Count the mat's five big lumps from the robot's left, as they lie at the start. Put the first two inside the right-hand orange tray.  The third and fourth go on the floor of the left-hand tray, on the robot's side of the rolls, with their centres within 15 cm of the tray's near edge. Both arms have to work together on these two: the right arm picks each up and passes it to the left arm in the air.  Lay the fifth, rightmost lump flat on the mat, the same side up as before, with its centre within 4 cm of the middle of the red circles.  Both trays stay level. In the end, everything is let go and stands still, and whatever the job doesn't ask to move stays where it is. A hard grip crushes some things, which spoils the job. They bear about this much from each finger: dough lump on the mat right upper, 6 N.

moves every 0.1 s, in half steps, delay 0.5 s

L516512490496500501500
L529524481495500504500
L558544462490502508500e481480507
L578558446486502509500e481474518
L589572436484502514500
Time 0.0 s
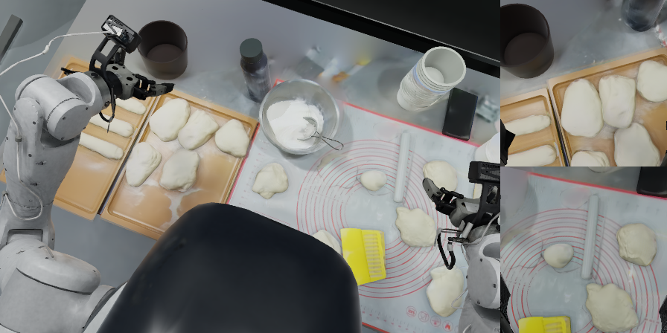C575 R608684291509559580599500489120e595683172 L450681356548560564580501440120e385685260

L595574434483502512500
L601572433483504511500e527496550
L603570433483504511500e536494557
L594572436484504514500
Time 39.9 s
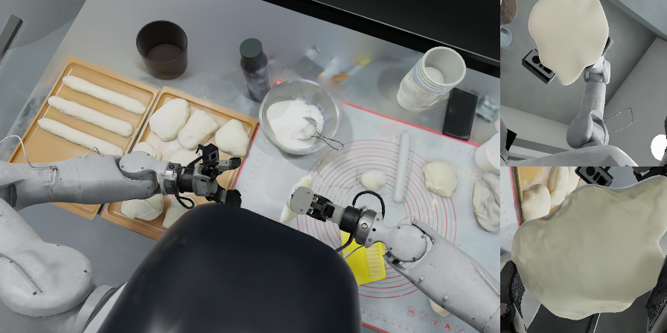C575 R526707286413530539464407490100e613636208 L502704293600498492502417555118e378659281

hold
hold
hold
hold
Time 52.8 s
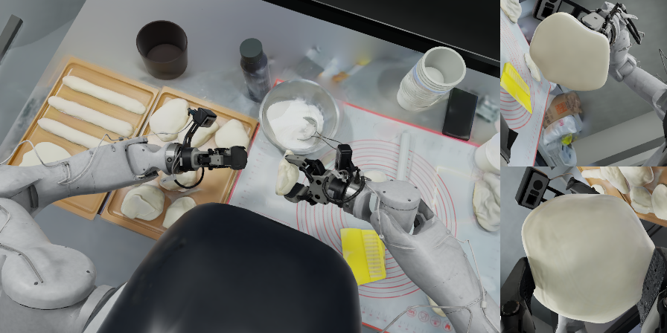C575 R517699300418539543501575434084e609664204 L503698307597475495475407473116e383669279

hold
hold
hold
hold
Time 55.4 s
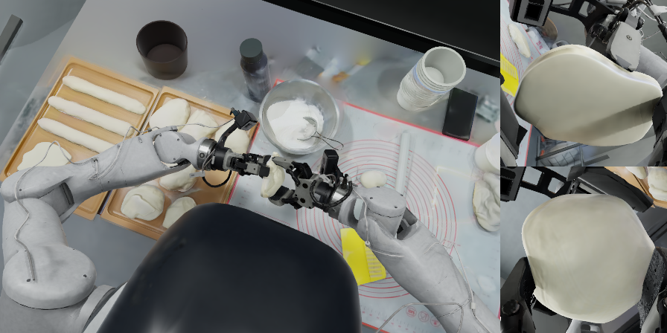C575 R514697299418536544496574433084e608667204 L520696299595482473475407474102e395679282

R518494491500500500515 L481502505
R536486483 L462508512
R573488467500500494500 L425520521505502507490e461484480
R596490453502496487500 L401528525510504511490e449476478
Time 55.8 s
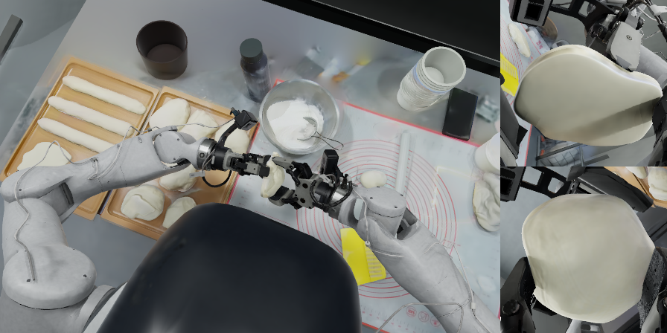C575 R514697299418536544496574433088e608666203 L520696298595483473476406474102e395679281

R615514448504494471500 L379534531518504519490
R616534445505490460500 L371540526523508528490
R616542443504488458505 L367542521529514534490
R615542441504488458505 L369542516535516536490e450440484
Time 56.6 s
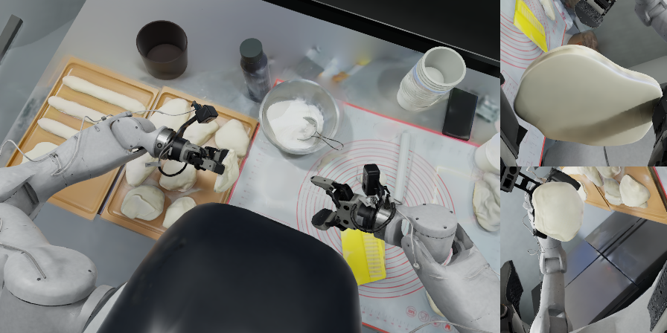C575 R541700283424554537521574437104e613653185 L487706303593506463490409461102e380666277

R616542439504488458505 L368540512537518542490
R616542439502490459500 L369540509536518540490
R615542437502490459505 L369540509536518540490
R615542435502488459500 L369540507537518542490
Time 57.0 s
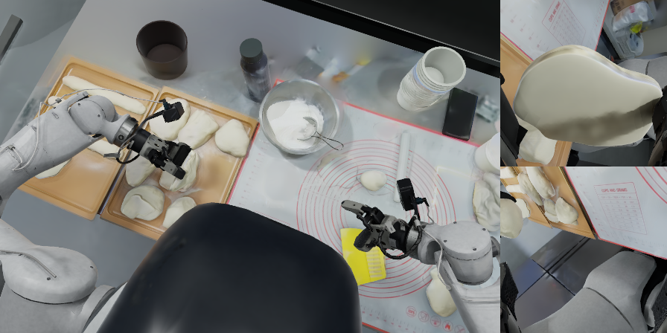C575 R563709271440573532550565443111e612645174 L460715305580542458508422438102e371653274

R616544432502488459500 L368538505536518540490
R614544433502488459500e483450472 L369540503534518541490
R614544433502488459500e484448478 L366542500533518543490
R615544429502488459500 L368540501532520542490
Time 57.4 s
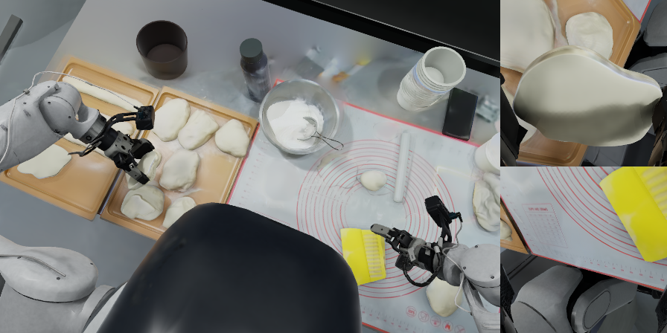C575 R585718259461587530573549452116e609639165 L433725307557574464518446418102e366639270

R609542431501490461500 L375546501531518538490e509446497
R605540432502490463500 L382554498530514536490e510464505
R580532450501492472500 L422562490516510526490
R558524460499496481500 L461566486504504511490
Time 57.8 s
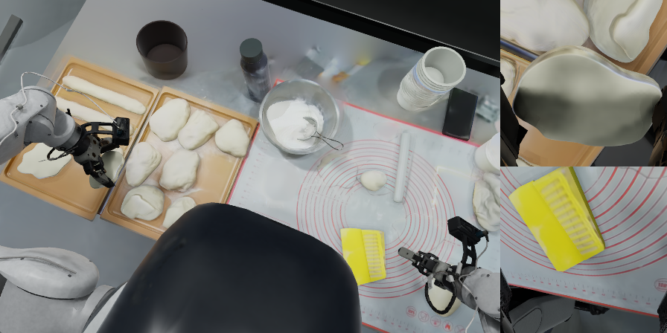C575 R607727247486594531589526462118e606632159 L406733310528594482518477404102e365625266

R527510482500498489500 L488554496
R512504487 L491538499
R505500496 L496518501
R503500497 L496506501
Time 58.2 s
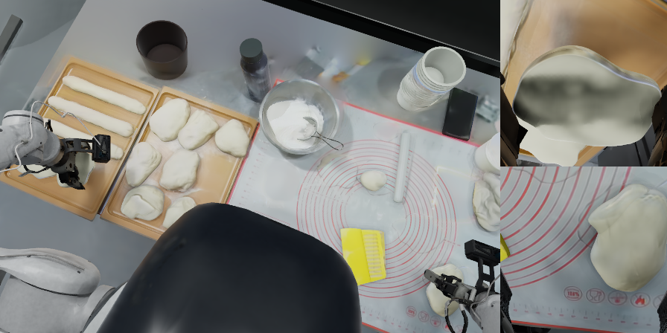C575 R625734237505594533595505469118e604627156 L386742312505600500510499401101e366618265

R503500497 L494500502
R505500496 L494500502
R503500497 L494500502
L494502502
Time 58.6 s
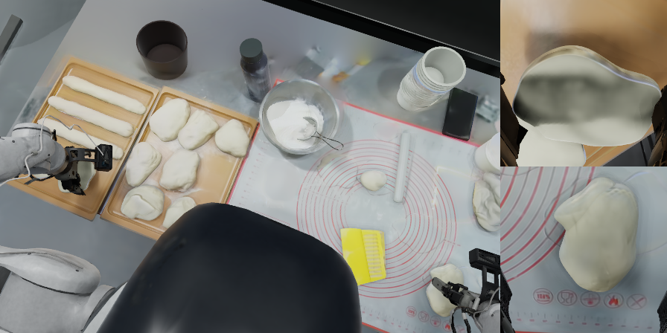C575 R630736233511594533596499471118e603626156 L384751311502600501509501400101e365624267

L496502501
hold
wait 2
R501512496491500503500 L500500500500500500514
R502524493481500507500 L500498500500500500512
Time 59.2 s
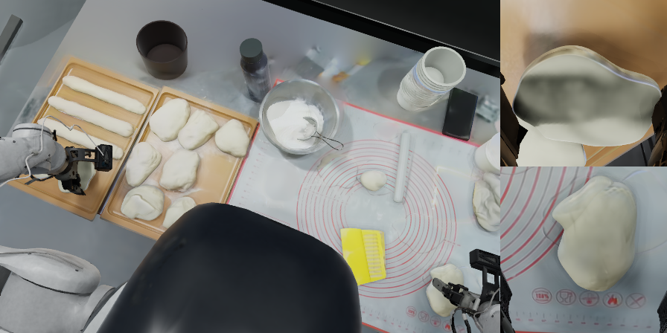C575 R630736233511594533596499471118e603626156 L383751311502600501509501400101e365624267

R504546494470498511500 L500482500500500500510
R505564492462496512500 L500466500
R504568499473498508492 L490436502
R501564504489500504492 L484416502
R500548500496500501490 L450412508
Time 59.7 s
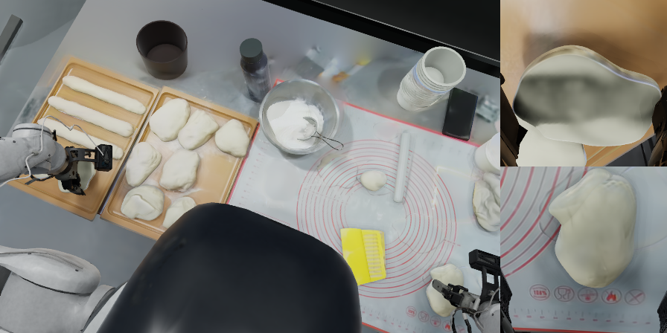C575 R630739231509596526596499471118e605629159 L383751311502600501509501400111e365623266

R497534499499500503494 L425418510
R498516501501500502484 L410430511
R498506501500500500484 L413440512
R497502503500500500484 L436458506
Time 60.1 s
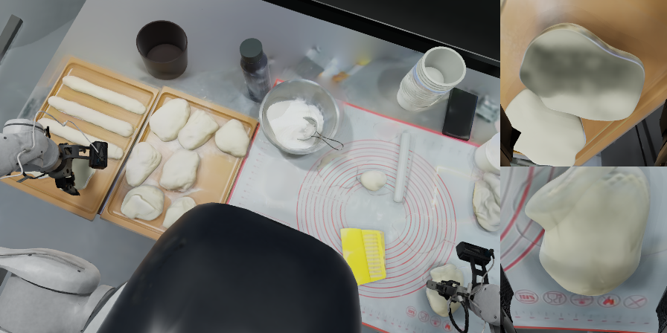C575 R631750230503600508596499472114e609639165 L382743311502600501509501400112e366617265

R497502503500500500484 L451468507
R497502503500500500484 L478484504e511486507
R500498500500500500484 L492494501e510488509
R502498499500500500484
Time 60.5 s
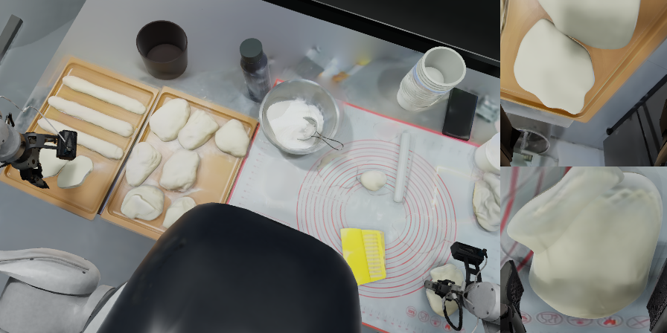C575 R632755229503600507596499472094e610642168 L366726313502600501508500400112e369603262

R502498499500500500492
R502498499500500500492 L504498501
R500498500500500500492 L504498501
hold
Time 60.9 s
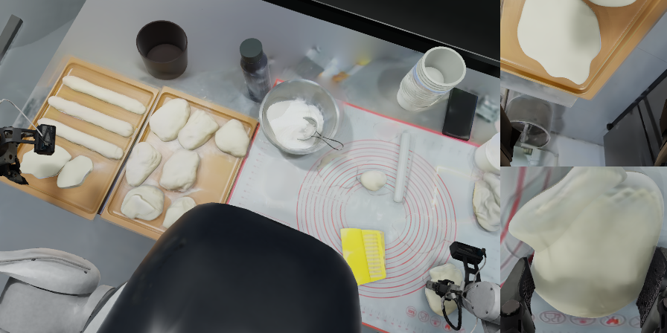C575 R631755230502600507596500472084e610642168 L360723314502600501509501400112e371600261

hold
hold
hold
R500488500
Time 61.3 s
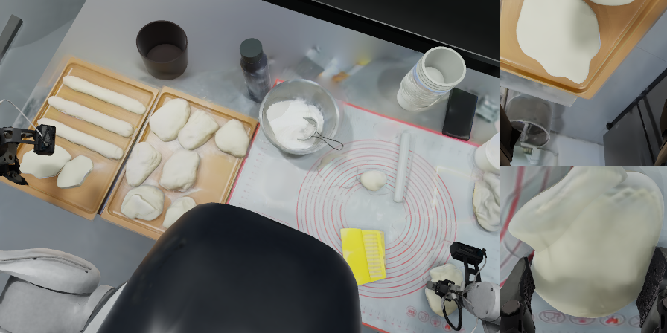C575 R631755229502600507596500472084e610642168 L360723314502600501509501400112e371600262

R500476500
R496454508500496500490
R491440516500490500490
R466448548502466499490
R446464573502446499490
R425482591503434503490
R425490593503432501490
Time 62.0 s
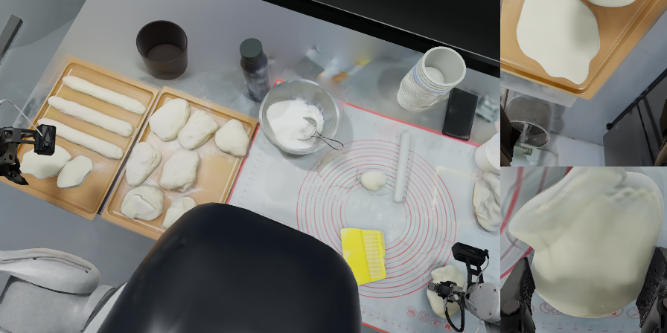C575 R631751229502600506596500473084e610641167 L360723314502600501509501400112e371600262

R424494596503432501490
R422494596503432501490
R424494596503432501490
R424494596503432501490
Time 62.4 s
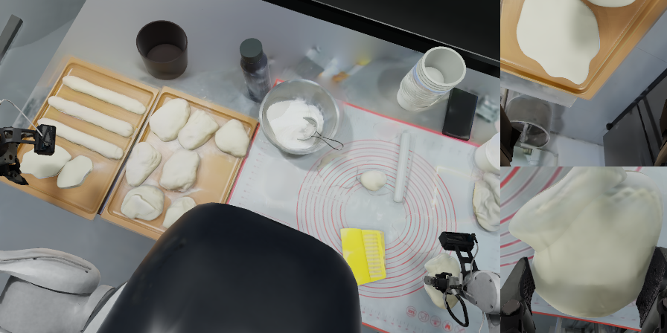C575 R622743239500600506600499506084e610643169 L360723314502600501509501400112e371600262

R426494595503432501490
R425494593503432501490
R428504590503436501490
R430510587503438501490
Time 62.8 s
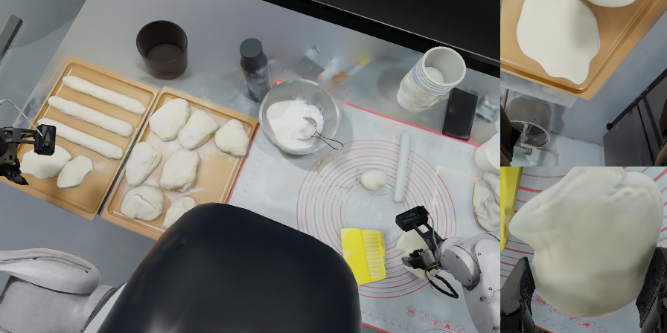C575 R607742256497600505585500553084e612653181 L360723314502600501509501400112e371600262

R451534558500458500490
R472554534500478500490
R490554508498492501490
R491540499e498498513
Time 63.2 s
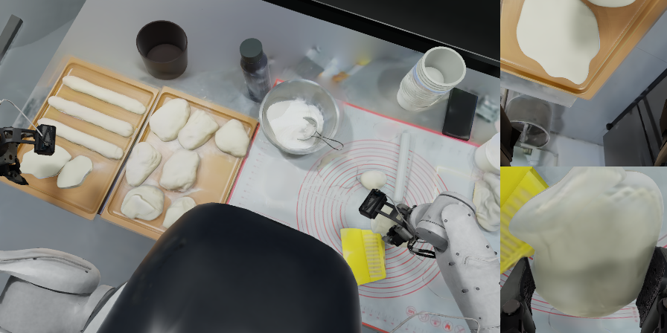C575 R594742273495600504550499587083e610663196 L360723314502600501509501400112e371600262

R497520499e503488509
R502504499
R503498501
hold
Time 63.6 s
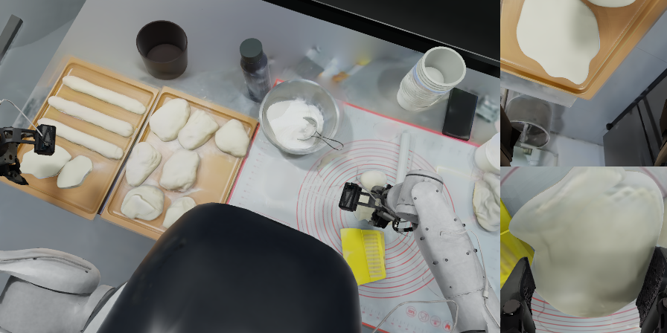C575 R587750281494600503530499595083e607668206 L360723314502600501509501400112e371600262

hold
hold
R498500501500500500514
R500498500500500500512
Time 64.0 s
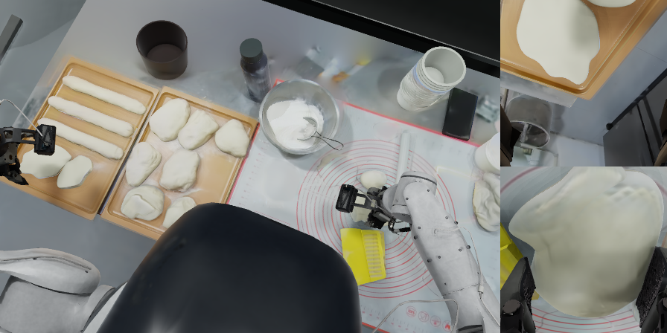C575 R587752281494600502530500595083e607668207 L360723314502600501509501400112e371600262

R500482500500500500509
R502466499
R511438496e519454493
R519418493e523442487
R553412481
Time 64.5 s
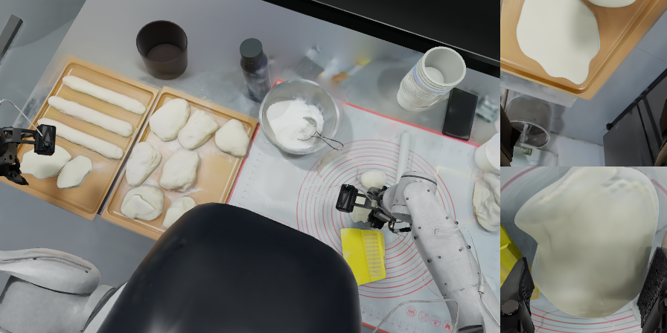C575 R587752281494600503530499595094e607667207 L360723314502600501509501400112e371600262

R574416469
R584430463
R578438469
R565454474
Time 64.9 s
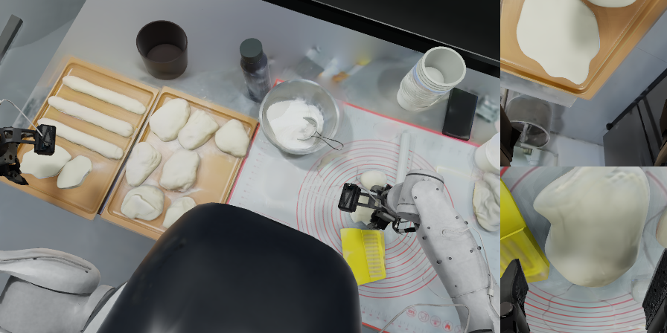C575 R588741280493600502531500595094e610661205 L360723314502600501509501400112e371600262

R560458478e502388493
R548470485e498428494
R528484494
R506496500
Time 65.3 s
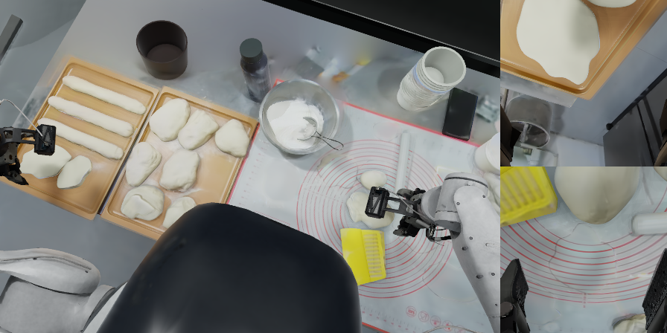C575 R599729274492600502530500595094e613649199 L360723314502600501509501400112e371600262

hold
hold
hold
hold
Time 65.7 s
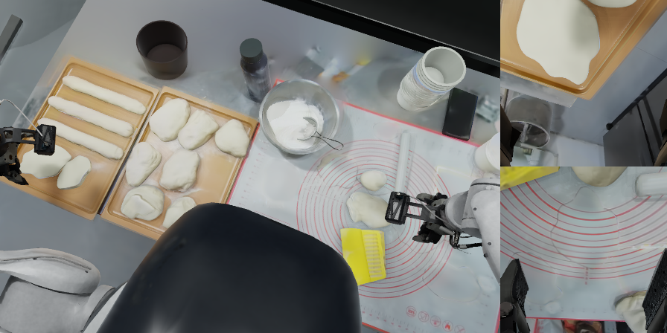C575 R607723271494600503530500595094e614632198 L360723314502600501509501400112e371600262

hold
hold
hold
hold
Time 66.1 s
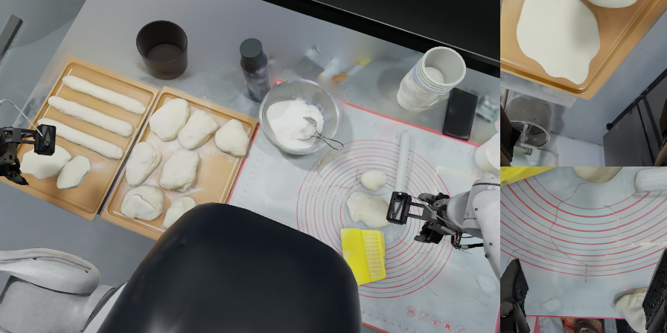C575 R607723271494600503530499595094e614632198 L360723314502600501509501400112e371600262

hold
hold
hold
hold
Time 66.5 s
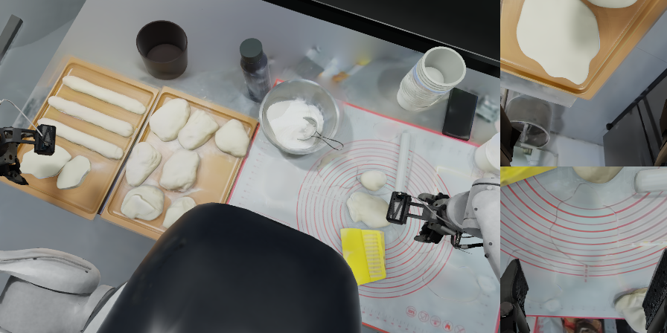C575 R607723271494600503530499595094e614632198 L360723314502600501509501400112e371600262

hold
hold
hold
hold
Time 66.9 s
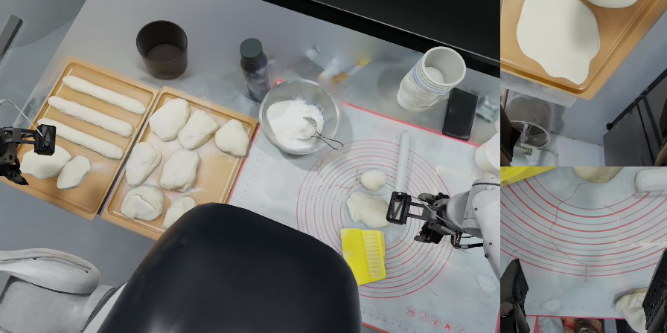C575 R607723271494600503530499595094e614632198 L360723314502600501509501400112e371600262

done
